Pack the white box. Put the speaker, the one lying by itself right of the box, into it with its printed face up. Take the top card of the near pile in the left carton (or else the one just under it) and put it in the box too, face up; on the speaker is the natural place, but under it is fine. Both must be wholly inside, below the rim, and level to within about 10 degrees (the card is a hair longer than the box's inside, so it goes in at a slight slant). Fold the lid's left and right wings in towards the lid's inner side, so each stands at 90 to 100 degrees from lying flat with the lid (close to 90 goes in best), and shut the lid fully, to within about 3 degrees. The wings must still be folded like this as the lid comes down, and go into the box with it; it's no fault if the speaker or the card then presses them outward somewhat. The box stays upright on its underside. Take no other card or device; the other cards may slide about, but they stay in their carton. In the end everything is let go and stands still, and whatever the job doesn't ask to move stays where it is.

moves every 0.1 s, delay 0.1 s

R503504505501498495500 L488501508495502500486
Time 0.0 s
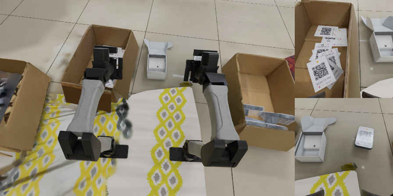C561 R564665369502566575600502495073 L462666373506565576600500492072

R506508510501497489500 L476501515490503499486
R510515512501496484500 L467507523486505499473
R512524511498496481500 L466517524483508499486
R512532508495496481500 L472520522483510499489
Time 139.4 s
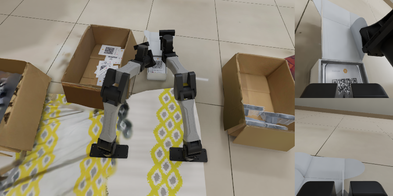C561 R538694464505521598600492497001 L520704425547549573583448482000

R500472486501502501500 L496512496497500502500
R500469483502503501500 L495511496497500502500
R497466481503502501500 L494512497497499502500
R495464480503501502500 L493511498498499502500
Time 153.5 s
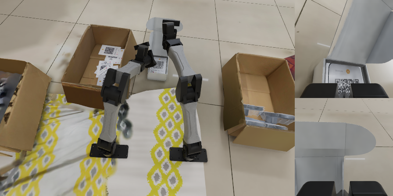C561 R541677446519546587598495481001 L521704425548549572582447481000

R502504497501500499499 L492511497498499503500
R502506495503500499499 L493510497498499503500
R501506489505500499499 L493511496498499503500
R501505485506501498499 L492511497498499503500
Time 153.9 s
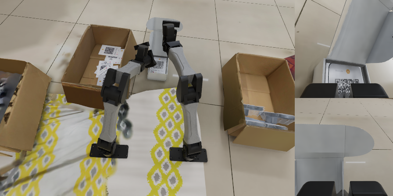C561 R541677446518540590598496482001 L521704425548549572582447481000

R500506482507501498499 L492511496498499503500
R500507481507502497499 L492511496497499503500
R501508481507502497499 L492512496497499503500
R503508482506503497499 L493511497498499503500
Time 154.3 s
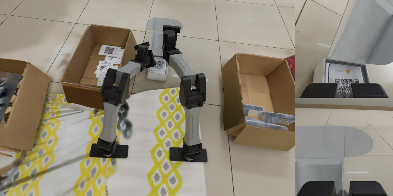C561 R541677443518526595598498482001 L521704425548549572582447481000

R503510482506503497499 L493511497498499503500
R502511482506503497499 L492511496497499503500
R502511482507503497499 L492511497498499503500
R502512482506503497499 L493511497498499503500
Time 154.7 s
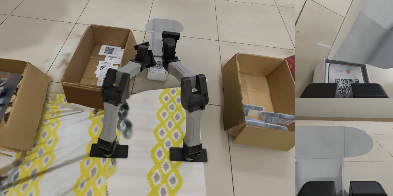C561 R540676440518512598598499482001 L521704425548549572582447481000

R503512486502503497499 L493511496498499503500
R503512487501503497499 L492511497498499503500
R503512486502504498499 L492511497497499503500
R503513487502504498499 L492512496497499503500
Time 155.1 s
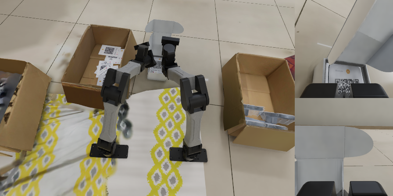C561 R540677437518501598598500482001 L521704425548549572582447481000

R503513487502504498499 L493511497498499503500
R503513486503504498499 L493510497498499503500
R503513487502504498499 L492511496497499503500
R503512491500504498499 L492511497498499503500
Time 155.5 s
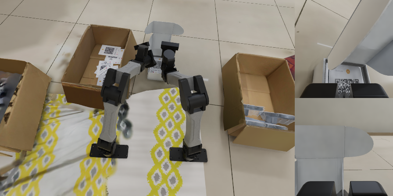C561 R540677434517494598598500483001 L521704425548549572582447481000

R503512494497504499499 L493511497498499503500
R504511495497504499499 L493511496498499503500
R504511496497504499499 L492511496498499503500
R504511496497504499499 L493511496497499503500
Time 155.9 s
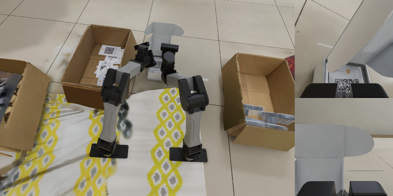C561 R540677434518493598598500482001 L521704425548549572582447481000

R504510496497504499499 L492511496497499503500
R503510497497503499499 L492511497498499503500
R503509498497502499499 L493510497498499503500
R502508499 L493511496497499503500
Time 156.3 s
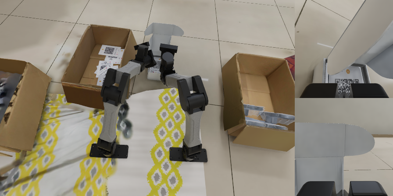C561 R539678433520493598598499480001 L521704425548549572582447481000

R501507499 L492511497498499503500
R501507499 L493510497498499503500
R501507499 L492511496497499503500
R501506500 L493511497498499503500
R501505500 L493511497498499503500
R501504500 L492511497498499503500
R501504500 L492511497498499503500
R501504500 L493511496497499503500
R501504500 L492511496497499503500
R501504500 L492511497498499503500
R501504500 L493510497498499503500
R501504500 L492512496497499503500
R501504500 L492511497498499503500
R501504500 L492511497498499503500
R501504500499500500536 L491503495497499503500
R501504500499500500536 L489494493498499503500
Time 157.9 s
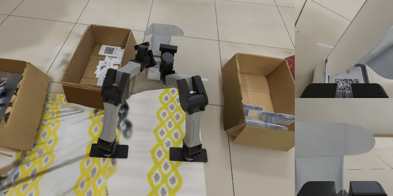C561 R540680432521497598598498479009 L521704425548549572582447481000

R500498502502499501527 L488483492499499503500
R496476507508498503506 L486475490499499503500
R495469499508498503500 L479465485
R494473490506498502500 L474457481
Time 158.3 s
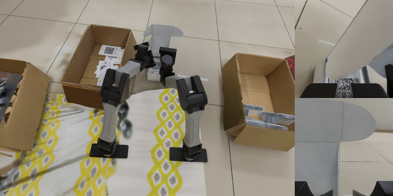C561 R541686431522501597597495478038 L519703422547555569584448484000

R494473488506498502500 L475454483505500500500
R493471483506498502500 L471449483507500499500
R493468481506498502500 L468441483509499498500
R493468480506498502500 L468436483510500498500
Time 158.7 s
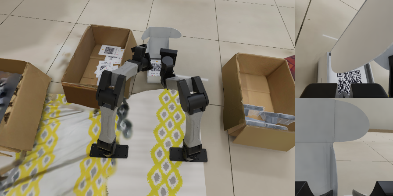C561 R542686427523501597597495478038 L513703412545561565586450488000

R490468479506498502500 L469429484512500497500
R490471485505498502500 L479430494514501496500
R490473484505498502500 L479426492515501495500
R491474483504498502500 L478427489515501496500
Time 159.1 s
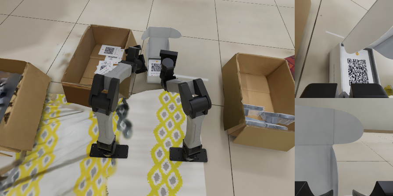C561 R541683422522500598597496478038 L504698405543563564586451490000

R485477483500498503500 L473426482514501496500
R485477489501498503500 L480430491516501496500
R479476491501497504500 L479429490516501496500
R477476493499497505500 L477432485515502496500
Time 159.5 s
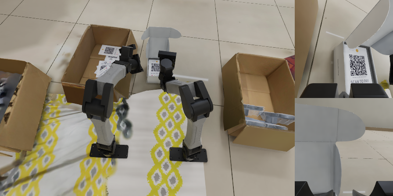C561 R538684419521506597598493479038 L499692401543563565586450490000

R471474495497497507509 L472431478514501496500
R475464500502497508509 L478434487515501496500
R473458502504497510505 L479433486516502497500
R472461502501498510500 L478435482515502497500
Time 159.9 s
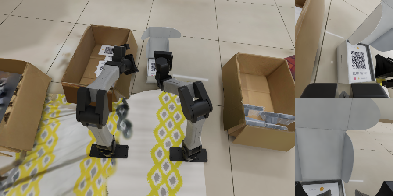C561 R533688417520519596598490482047 L492686394544562565586449491000

R467464502498497510504 L473434477515502497500
R465464503499497510500 L473432478516501497500
R468466504501497511500 L477435480516502498500
R472472504501498510500 L482441482516502498500
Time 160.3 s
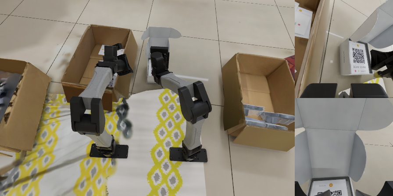C561 R526685417518529594598491484050 L483679387544562565585448492000

R478478503502498508500 L488448489515503498500
R478482503501498507505 L489451490515502499500
R478487503499498506505 L490452490514502499500
R478488504500498506500 L489450490515501499500
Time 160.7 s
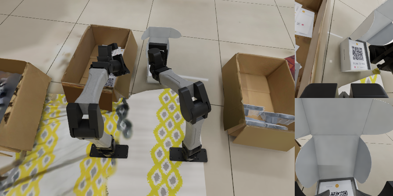C561 R523683416517533593599494485054 L480677384545562564585448491000

R478489504501497506500 L489449491516501499500
R480490503500497506500 L490449493516501499500
R480491503499497505500 L491451492515501499500
R479490504500497506500 L491451493515501500500
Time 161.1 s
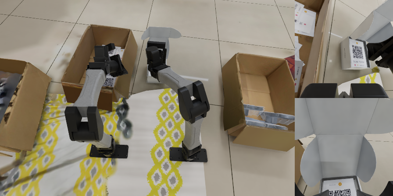C561 R521683417517537592599494485054 L478675381546562564584447491000

R477489504500497506500 L491450493516501500500
R479490503501497505500 L493449496517501500500
R481490503502497505500 L494449498518501500500
R484490503503497505500 L495451499517501500500
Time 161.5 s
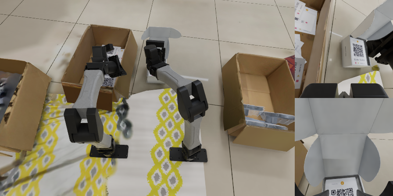C561 R519683417516539591599495485054 L477674380546562563584447491000

R485490503503497505500 L495452499516500500500
R485490503503497505500 L495453499516500500500
R485490503503497505500 L495453500516500500500
R487491503502497504500 L497456500515500500500
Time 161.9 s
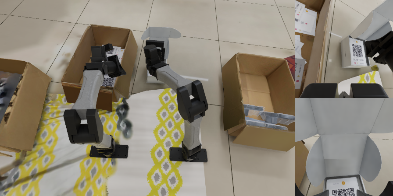C561 R518682417515538591599497485054 L476671379546560565584447489000

R491494502501498503500 L499464501513500500500
R496497501 L500476501508500500500
L500490500503500500500
R500502499
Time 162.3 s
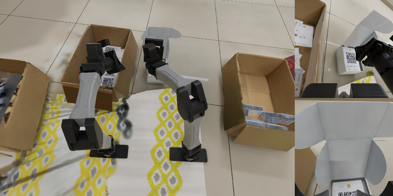C561 R516680418512537592599500487054 L476662380547552572584448483000

L499503500
L499503500
L500503500
L500503500
